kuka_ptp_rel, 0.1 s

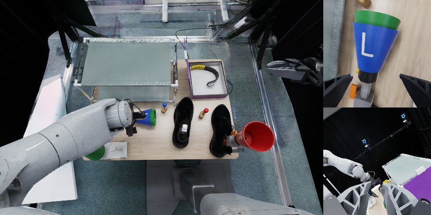R joints -54 -21 47 -98 88 25 56, 409 -123 411, 15 99 -6, 82 -16 -54, 21. L joints 149 21 -108 -109 -32 25 -24, 339 336 103, 19 -6 -98, -97 -16 -18, 73. Camera 165 202 792, 32 0 -95, -1 -100 0

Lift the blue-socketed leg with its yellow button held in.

R: GRIP(22.0)
L: PTP_REL {A1 1.45, A2 3.04, A3 -0.80, A4 2.05, A5 -0.58, A6 -0.49, A7 -2.05}
L: GRIP(72.4)
